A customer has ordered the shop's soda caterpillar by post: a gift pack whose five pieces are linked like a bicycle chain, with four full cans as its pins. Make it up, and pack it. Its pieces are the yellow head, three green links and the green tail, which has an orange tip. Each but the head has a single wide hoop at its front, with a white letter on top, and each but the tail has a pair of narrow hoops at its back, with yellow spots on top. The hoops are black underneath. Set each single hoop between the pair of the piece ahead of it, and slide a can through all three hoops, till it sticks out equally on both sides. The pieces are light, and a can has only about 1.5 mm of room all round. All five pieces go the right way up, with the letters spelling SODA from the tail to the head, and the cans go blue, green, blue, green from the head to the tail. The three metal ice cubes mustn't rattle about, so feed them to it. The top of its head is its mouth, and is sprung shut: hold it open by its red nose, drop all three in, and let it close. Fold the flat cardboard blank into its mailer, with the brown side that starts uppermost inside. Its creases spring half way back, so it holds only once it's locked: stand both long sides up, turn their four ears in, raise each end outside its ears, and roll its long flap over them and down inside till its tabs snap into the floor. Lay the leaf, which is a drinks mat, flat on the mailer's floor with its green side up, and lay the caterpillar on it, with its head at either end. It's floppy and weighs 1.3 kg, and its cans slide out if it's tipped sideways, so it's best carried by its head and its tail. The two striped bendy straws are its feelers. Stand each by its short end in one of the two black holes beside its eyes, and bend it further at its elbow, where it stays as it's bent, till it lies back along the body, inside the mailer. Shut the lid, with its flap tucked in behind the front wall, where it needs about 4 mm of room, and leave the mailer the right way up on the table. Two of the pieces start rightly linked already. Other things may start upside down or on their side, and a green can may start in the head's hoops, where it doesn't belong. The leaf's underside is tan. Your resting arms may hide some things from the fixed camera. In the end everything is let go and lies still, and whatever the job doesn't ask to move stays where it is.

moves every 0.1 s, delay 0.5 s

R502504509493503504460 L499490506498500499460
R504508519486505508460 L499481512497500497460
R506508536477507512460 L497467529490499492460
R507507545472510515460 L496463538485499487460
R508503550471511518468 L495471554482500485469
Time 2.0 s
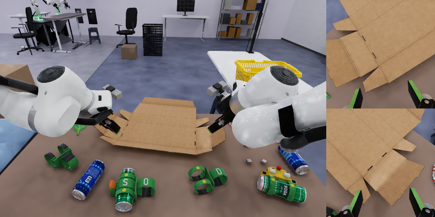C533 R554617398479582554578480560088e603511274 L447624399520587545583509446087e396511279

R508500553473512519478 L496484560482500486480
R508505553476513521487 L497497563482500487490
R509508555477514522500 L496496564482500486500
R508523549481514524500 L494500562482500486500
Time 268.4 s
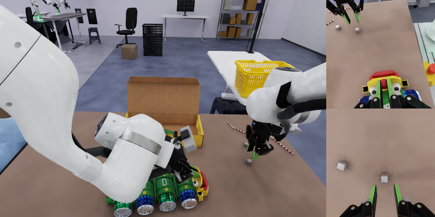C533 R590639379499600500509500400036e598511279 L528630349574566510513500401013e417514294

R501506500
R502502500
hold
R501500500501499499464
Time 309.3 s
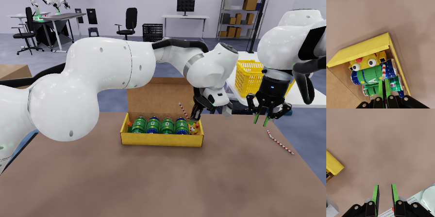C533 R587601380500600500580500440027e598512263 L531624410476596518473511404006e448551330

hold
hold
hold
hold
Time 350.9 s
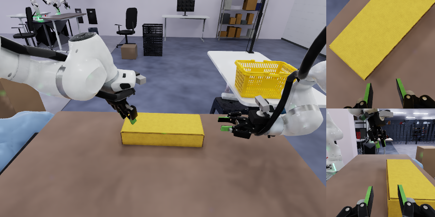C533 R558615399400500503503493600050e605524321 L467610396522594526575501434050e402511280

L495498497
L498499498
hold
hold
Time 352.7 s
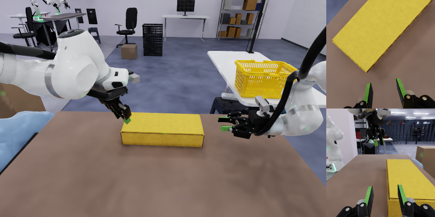C533 R558615399400500503503493600050e605524321 L463608394523594526575500434050e400511275

done
